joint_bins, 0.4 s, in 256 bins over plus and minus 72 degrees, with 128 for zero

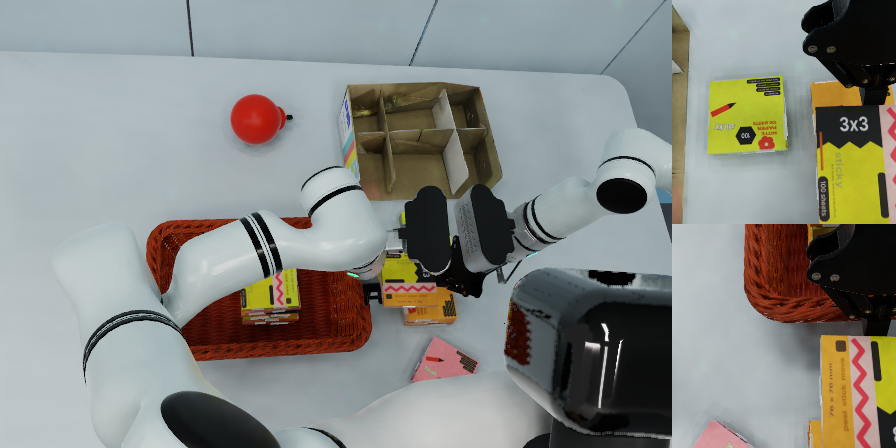R joints 45 84 -144 -91 74 57 -35, 261 -101 102, -4 32 -95, 100 -1 -5, 0. L joints -42 -109 130 92 136 74 -154, 267 -3 98, 9 -31 -95, -99 2 -10, 0. Camera 3 205 928, 39 -17 -91, -9 -98 15

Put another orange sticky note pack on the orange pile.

116 131 124 147 133 117 101 0 124 110 134 98 136 110 131 0
